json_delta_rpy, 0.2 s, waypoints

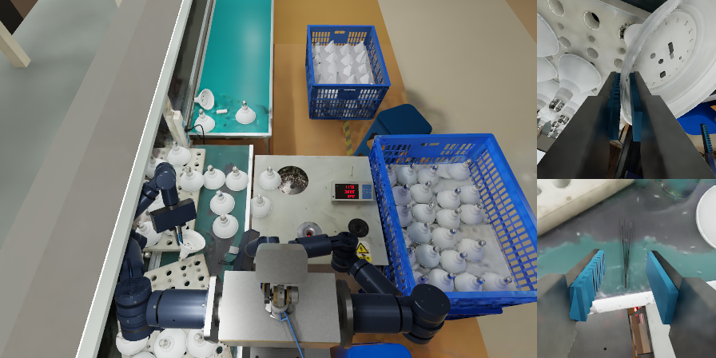R 245 177 169, 8 49 -87, 98 -18 -1, 31. L 283 388 240, -57 -7 -82, 56 -76 -32, 7. Camera -137 19 1407, 52 2 -85, 2 -100 0

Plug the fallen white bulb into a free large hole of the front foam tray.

{"right": {"position": {"x": 0.1, "y": 0.1, "z": -0.1}, "rotation": {"roll": 0.0, "pitch": 0.3, "yaw": -0.3}}, "left": {"position": {"x": -21.1, "y": 47.9, "z": 3.9}, "rotation": {"roll": -19.1, "pitch": -2.2, "yaw": -12.9}, "grip": 0.00}}
